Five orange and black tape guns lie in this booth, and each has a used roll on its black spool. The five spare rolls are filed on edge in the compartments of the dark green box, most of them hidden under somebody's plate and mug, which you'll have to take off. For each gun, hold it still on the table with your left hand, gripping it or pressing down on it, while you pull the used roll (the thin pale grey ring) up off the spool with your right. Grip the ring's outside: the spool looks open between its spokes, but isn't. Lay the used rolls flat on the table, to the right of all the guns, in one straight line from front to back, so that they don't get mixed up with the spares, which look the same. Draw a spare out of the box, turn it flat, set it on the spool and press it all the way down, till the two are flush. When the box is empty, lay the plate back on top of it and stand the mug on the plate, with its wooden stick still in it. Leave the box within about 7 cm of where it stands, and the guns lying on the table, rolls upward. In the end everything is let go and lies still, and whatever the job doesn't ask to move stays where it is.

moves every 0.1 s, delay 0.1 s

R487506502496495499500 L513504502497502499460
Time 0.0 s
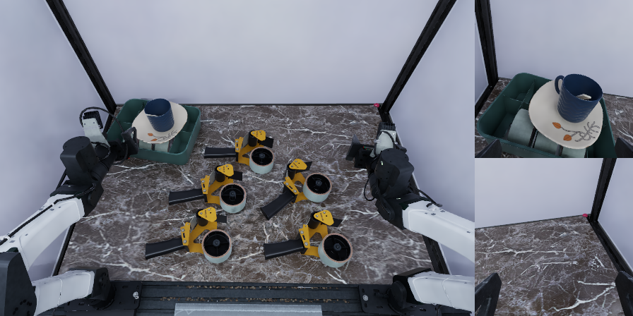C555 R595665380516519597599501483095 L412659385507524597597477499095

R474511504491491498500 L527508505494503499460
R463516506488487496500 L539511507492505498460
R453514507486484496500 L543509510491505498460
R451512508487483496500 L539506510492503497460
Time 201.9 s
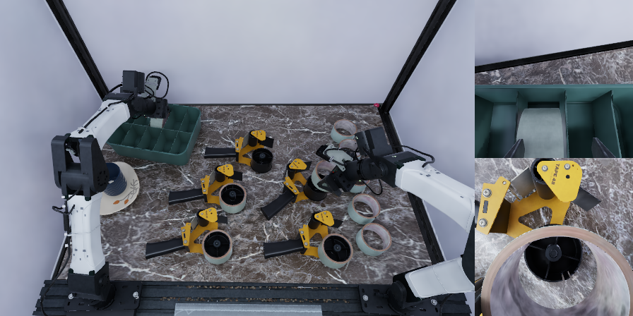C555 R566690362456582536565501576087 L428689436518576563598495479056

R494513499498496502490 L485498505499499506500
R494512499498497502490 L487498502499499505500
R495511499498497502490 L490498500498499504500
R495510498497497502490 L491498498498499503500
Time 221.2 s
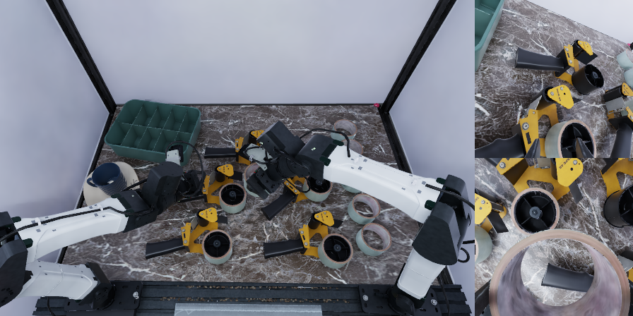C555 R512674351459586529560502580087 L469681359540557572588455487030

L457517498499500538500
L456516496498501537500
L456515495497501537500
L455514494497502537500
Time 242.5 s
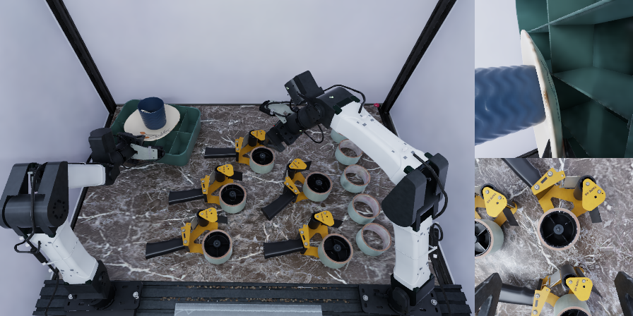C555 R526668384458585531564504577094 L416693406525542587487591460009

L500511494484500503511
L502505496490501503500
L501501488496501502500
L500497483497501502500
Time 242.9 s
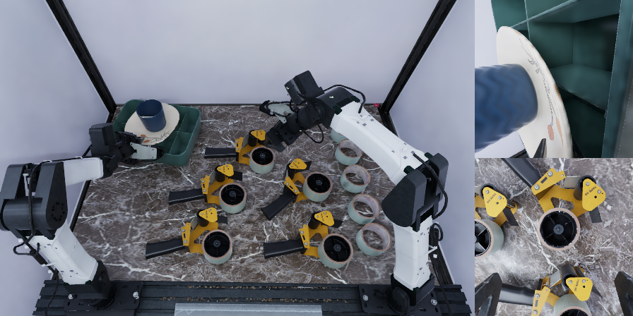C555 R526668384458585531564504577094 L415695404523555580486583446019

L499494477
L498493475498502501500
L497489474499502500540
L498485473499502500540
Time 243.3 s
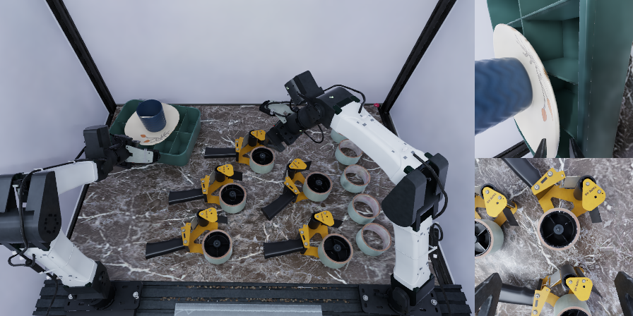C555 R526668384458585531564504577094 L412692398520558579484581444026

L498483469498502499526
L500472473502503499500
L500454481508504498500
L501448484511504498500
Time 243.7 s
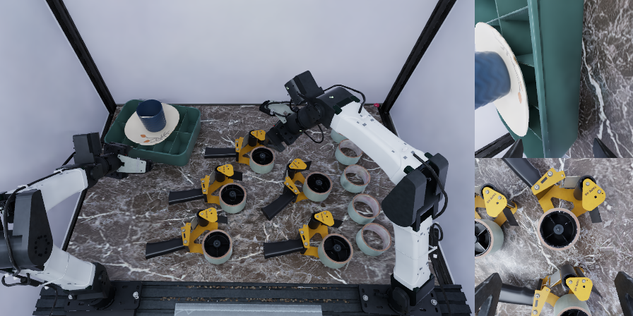C555 R526668384458585531564504577094 L408692385518567572484574435059

L505460492510505498500
L509474500509505497500
L511484508508506497500
L510486512509505497500
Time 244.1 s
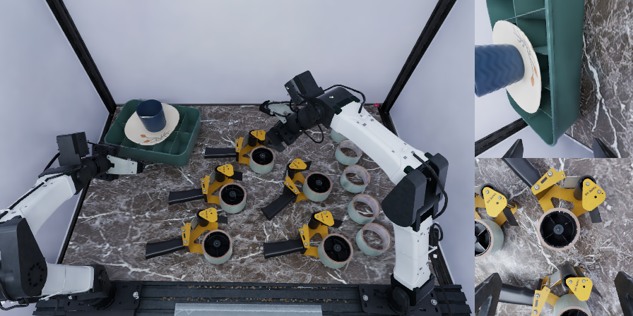C555 R526668384458585531564504577094 L406684379517566573484575436059

L510483514510505498500
L510482515511505498500
L508482515511504498500
L507483515511503499500
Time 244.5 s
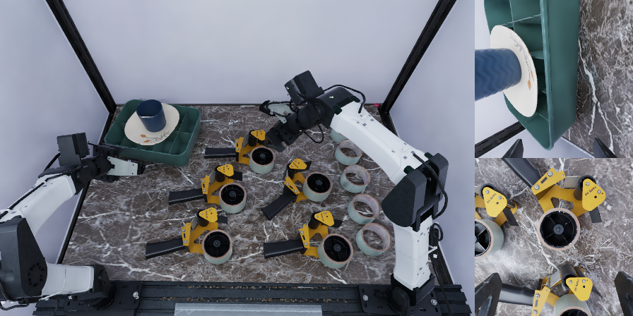C555 R526668384458585531564504577094 L407684379520566572485575435059

L504484514510502500500
L502487512508501500500
L501490509506501501500
L500493506504500501500
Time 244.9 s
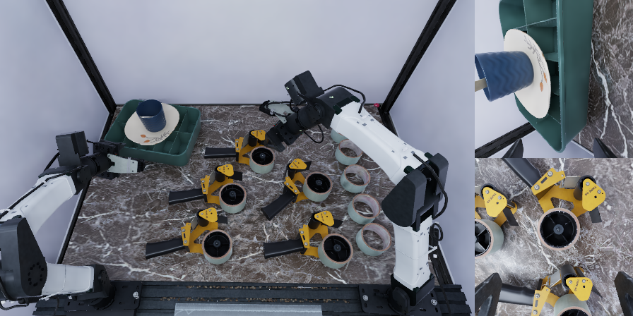C555 R526668384458585531564504577094 L408682381522562576484579440059

L500496504
L500498502
hold
hold
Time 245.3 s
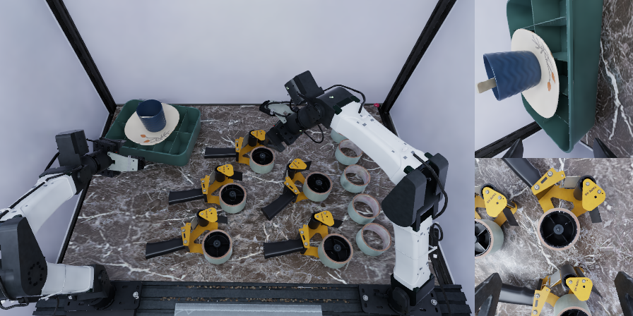C555 R526668384458585531564504577094 L409680382522559578484581443059

hold
hold
hold
hold
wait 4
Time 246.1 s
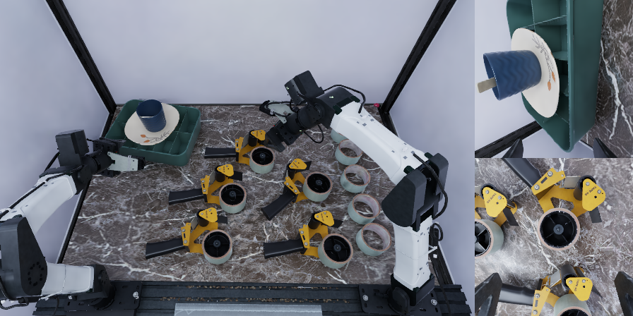C555 R526668384458585531564504577094 L408680383521559578484581443059

hold
hold
hold
hold
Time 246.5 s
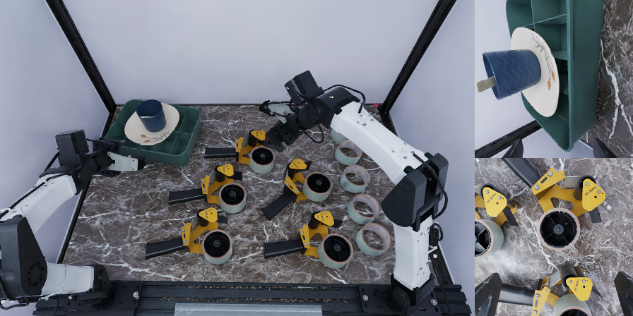C555 R526668384458585531564504577094 L408680383521559578484581443059

done
